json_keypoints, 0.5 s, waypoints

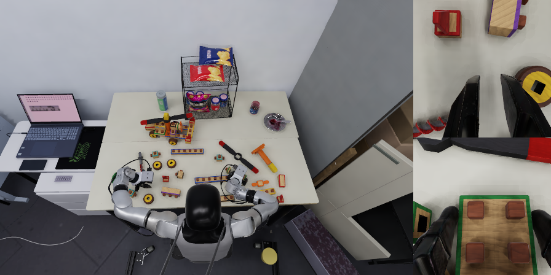R 308 -197 18, 60 -38 -71, -54 -84 0, 63. L 244 279 59, 0 -50 -87, -100 -1 0, 19. Camera -157 8 1169, 53 -2 -85, -1 -100 2
{"right": {"points": [236.0, -151.2, 102.7, 330.0, -161.5, 18.0, 285.6, -231.7, 18.0]}, "left": {"points": [244.0, 339.4, 163.3, 224.7, 279.1, 59.5, 263.7, 279.4, 59.5]}}

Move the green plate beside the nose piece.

{"right": {"points": [244.3, -160.8, 130.5, 331.1, -191.4, 50.7, 307.8, -226.8, 50.2]}, "left": {"points": [244.1, 339.5, 163.2, 224.4, 279.2, 59.4, 263.9, 279.5, 59.3]}}
